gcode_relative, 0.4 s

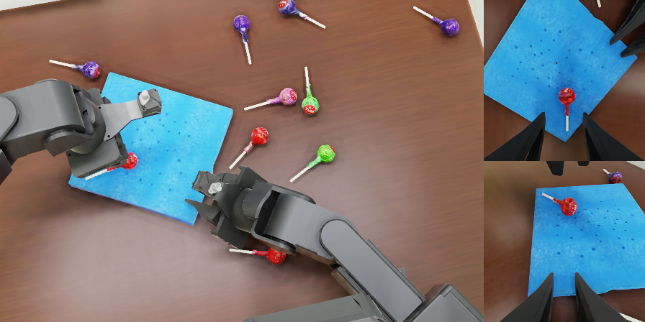R 317 61 30, 49 67 -56, 81 -58 1, 23. L 394 156 89, -3 -24 -97, -99 -12 6, 40. Camera 107 43 1055, 23 -5 -97, -22 -98 0

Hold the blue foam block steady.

T1 G91 G1 X0.0 Y0.0 Z0.0 A0.0 B0.0 C0.0 S23.8
T2 G91 G1 X2.9 Y-1.3 Z-9.6 A9.2 B-2.4 C6.5 S41.1
